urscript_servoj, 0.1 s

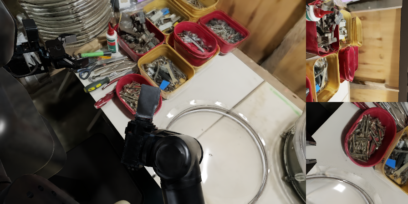R joints -19 -53 36 -137 -125 70 -71, 252 -118 167, 24 31 -92, 65 -75 -9, 22. L joints 71 11 7 -152 10 4 -1, 261 231 222, 96 -12 -24, -12 -99 1, 107. Camera 167 -280 761, 26 34 -90, 80 -60 0
servoj([-0.3346, -0.9178, 0.6252, -2.3852, -2.1740, 1.2269, -1.2309]) # right
rq_move(201) # right
servoj([1.2319, 0.1888, 0.1184, -2.6465, 0.1782, 0.0676, -0.0144]) # left
rq_move(0) # left

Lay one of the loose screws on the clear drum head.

servoj([-0.4203, -0.9044, 0.7150, -2.3535, -2.2004, 1.2165, -1.2407]) # right
rq_move(202) # right
rq_move(2) # left
